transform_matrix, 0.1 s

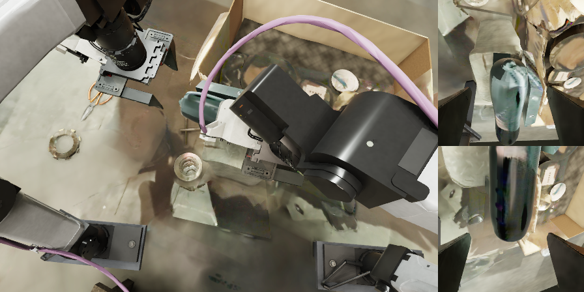R 224 -96 458, 40 10 -91, 91 -19 38, 87. L 326 160 445, 6 2 -100, 97 -22 6, 87. Camera 84 7 885, 26 6 -96, 8 -100 -4
right matrix: 0.136 0.907 0.399 0.224 0.976 -0.191 0.101 -0.096 0.168 0.376 -0.911 0.458; gripper: 0.087
left matrix: 0.216 0.974 0.063 0.326 0.976 -0.218 0.020 0.160 0.033 0.057 -0.998 0.445; gripper: 0.087

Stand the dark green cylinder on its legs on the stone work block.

done
